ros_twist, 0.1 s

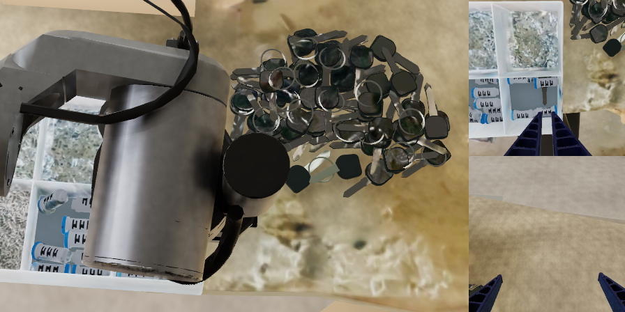R 542 -318 146, 80 21 -57, 26 -96 1, 103. L 311 13 87, 14 -5 -99, 0 -100 5, 13. Camera 151 7 854, 27 -4 -96, 5 -100 6

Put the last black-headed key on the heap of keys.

right_twist: {linear: {x: 0.000, y: 0.000, z: 0.000}, angular: {x: 0.00, y: 0.00, z: 0.00}}
right_gripper: {position: 0.103}
left_twist: {linear: {x: -0.101, y: 0.065, z: -0.011}, angular: {x: 0.20, y: 0.01, z: 0.05}}
left_gripper: {position: 0.012}
